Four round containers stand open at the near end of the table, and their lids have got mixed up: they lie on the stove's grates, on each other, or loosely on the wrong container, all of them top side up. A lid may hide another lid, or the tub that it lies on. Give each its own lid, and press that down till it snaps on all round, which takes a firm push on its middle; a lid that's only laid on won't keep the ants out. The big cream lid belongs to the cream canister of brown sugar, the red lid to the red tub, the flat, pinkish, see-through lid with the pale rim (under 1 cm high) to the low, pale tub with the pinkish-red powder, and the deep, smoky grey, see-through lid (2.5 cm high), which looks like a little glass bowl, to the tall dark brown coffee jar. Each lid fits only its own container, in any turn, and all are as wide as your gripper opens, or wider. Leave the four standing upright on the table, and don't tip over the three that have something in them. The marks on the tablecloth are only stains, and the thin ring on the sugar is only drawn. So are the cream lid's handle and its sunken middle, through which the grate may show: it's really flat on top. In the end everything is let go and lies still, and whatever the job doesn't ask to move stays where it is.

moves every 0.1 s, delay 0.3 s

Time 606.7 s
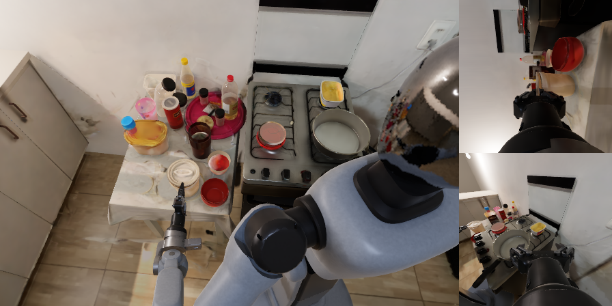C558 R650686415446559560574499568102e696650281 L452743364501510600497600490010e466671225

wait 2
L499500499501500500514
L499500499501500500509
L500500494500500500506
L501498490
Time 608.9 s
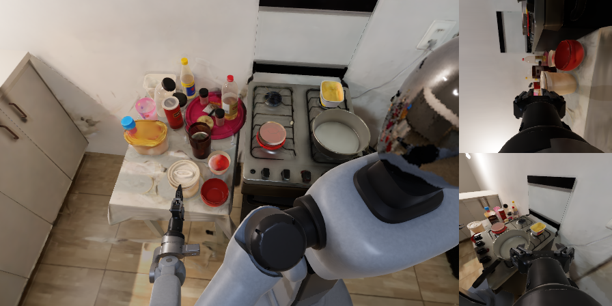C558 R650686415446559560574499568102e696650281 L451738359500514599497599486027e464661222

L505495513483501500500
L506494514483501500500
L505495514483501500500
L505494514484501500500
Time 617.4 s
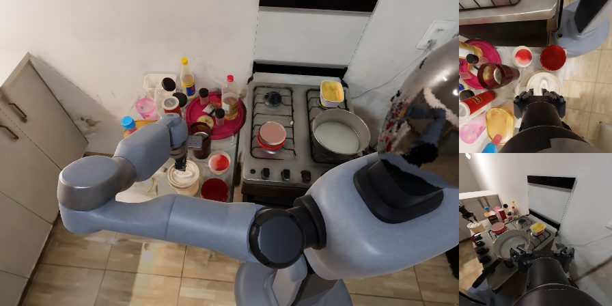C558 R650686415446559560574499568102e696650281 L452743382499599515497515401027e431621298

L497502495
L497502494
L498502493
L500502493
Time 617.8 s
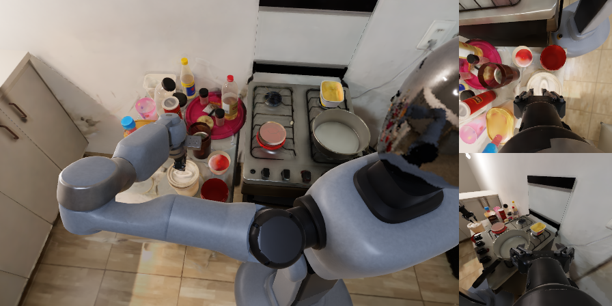C558 R650686415446559560574499568102e696650281 L452743382500599515496515401027e431621297

L501502493
L502502495
L503503497
L501502498
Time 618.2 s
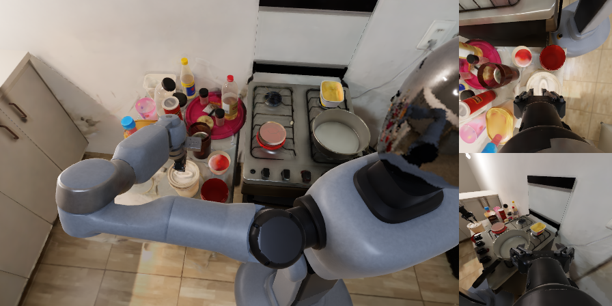C558 R650686415446559560574499568102e696650281 L452743381500599515496515401027e431621296

L500502499
L500504497
L500505495
L501506494
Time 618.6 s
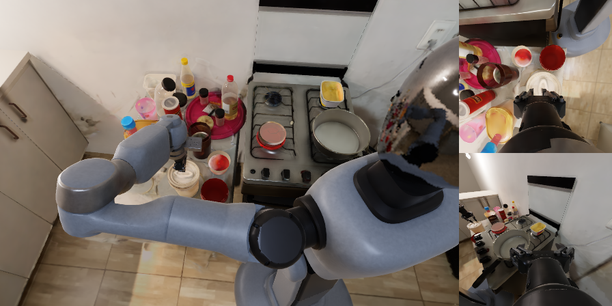C558 R650686415446559560574499568102e696650281 L452743381499599515497515401027e431621296

L501507493
L501507493
L501507493
L501507493
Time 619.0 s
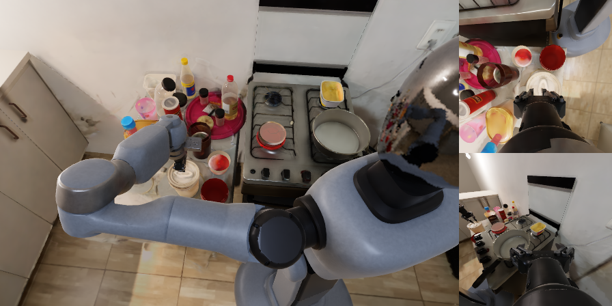C558 R650686415446559560574499568102e696650281 L452743381499599516497515401027e431621296

L501507493
L501507493
L501507493
L501507493
L501507493
L501507493
L501507493
L501507493
L501507493
L501507493
L501504495
L500501498
L500502497
L499502495
L499502494
L499503494
L499503493
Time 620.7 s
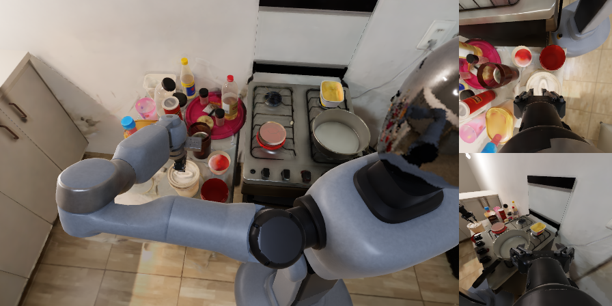C558 R650686415446559560574499568102e696650281 L452743381500599515496515401027e431621296

L499503492
L499503493
L499503494
L499503494
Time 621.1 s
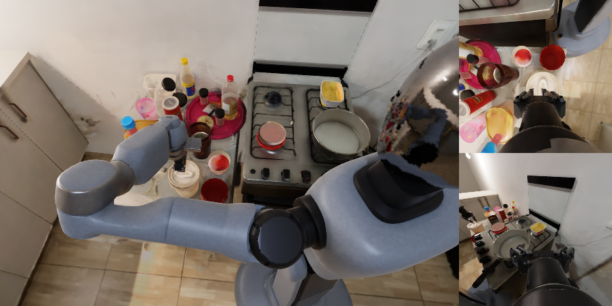C558 R650686415446559560574499568102e696650281 L452743380500599516496516401027e431621295

L499503494
L499503494
L499503494
L499503494
L499503494
L499503494
L499503494
L499503494
L499503494
L499503494
L500499497
L500494499
L502495512
L503496528
L503496535
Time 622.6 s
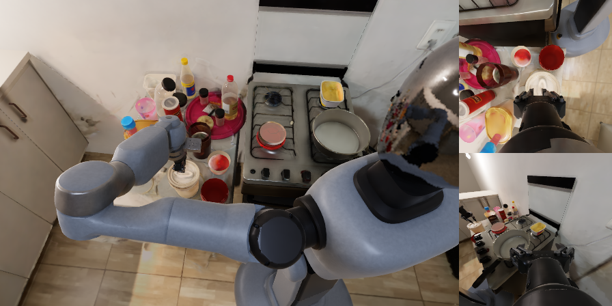C558 R650686415446559560574499568102e696650281 L452743379500599514497514401026e432620297

L501497534
L502497533
L501497530
L500497522
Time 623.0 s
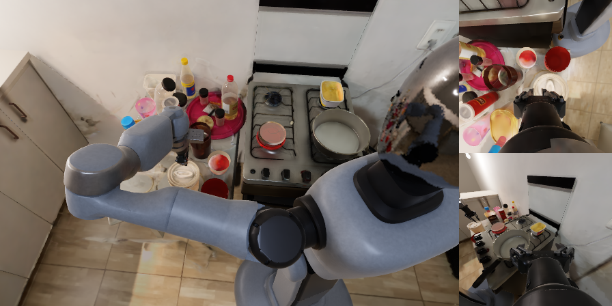C558 R650686415446559560574499568102e696650281 L454743390500599513496513401026e434619306

L499502511
L499506504
L500509502
L500508502
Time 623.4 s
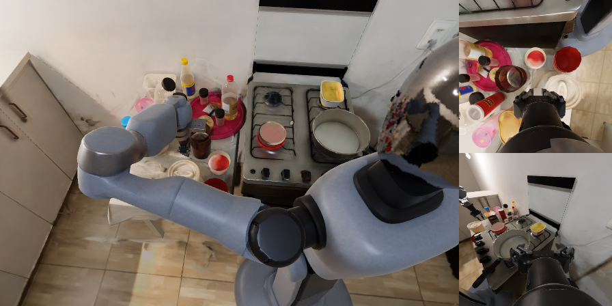C558 R650686415446559560574499568102e696650281 L454743398500599514497514401026e436620315

L500504502
L499500499
L499498498
L499498496
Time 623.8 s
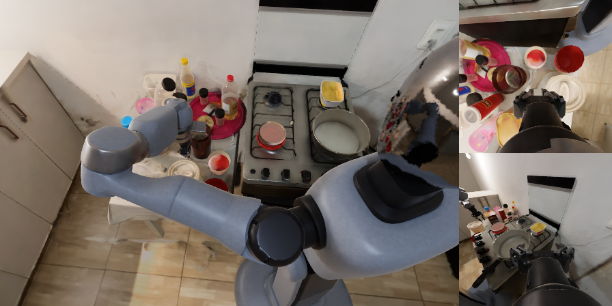C558 R650686415446559560574499568102e696650281 L455747398500599514497514401026e436621315

L499497497
L499497498
L499498498
L499498496
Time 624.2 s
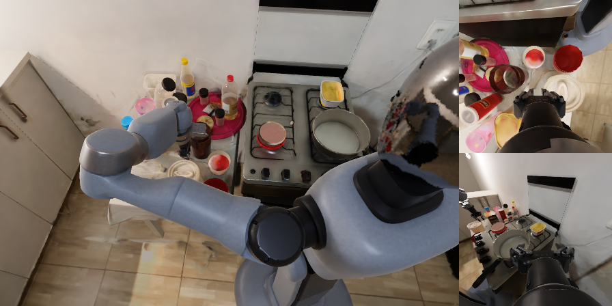C558 R650686415446559560574499568102e696650281 L454747396500599514497514401026e436621314

L499499496
L499499497
L499500498
L499500498
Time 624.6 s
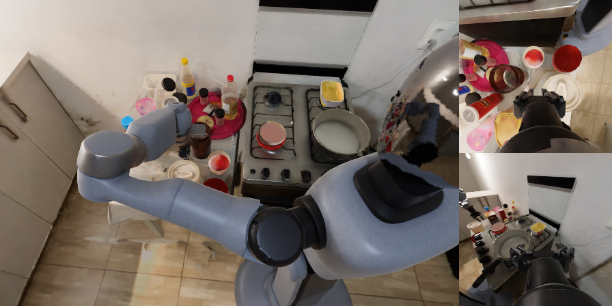C558 R650686415446559560574499568102e696650281 L454746395500599515497515401026e435621313

L499500498
L499500498
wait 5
L500492501
L500485502
L498488493
L497494483
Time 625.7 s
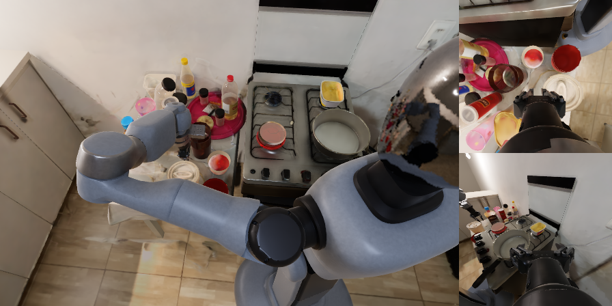C558 R650686415446559560574499568102e696650281 L454745394500599514496514401026e435620311

L497498476
L499496481
L500496489
L501499492
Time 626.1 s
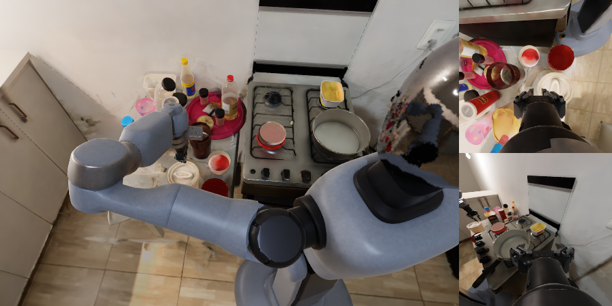C558 R650686415446559560574499568102e696650281 L452743386499599513497513401026e433619304

L501500492
L501500493
L501499496
L500499498
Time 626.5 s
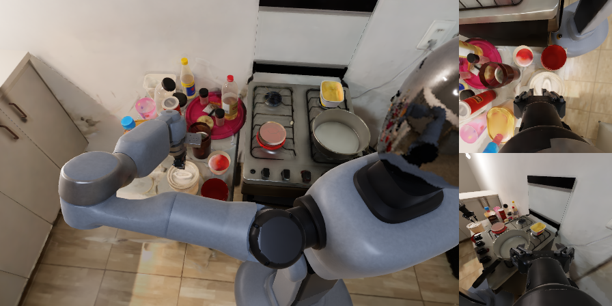C558 R650686415446559560574499568102e696650281 L451743381500599513497513401026e432620299

L500499499
L500500502
L501502503
L501503502
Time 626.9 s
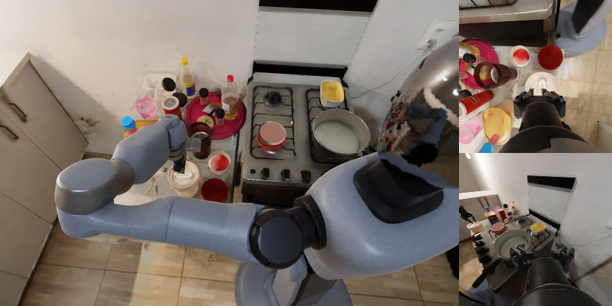C558 R650686415446559560574499568102e696650281 L451743378500599513497513401026e431620296

L501504501
L501503501
L500502501
L500502501
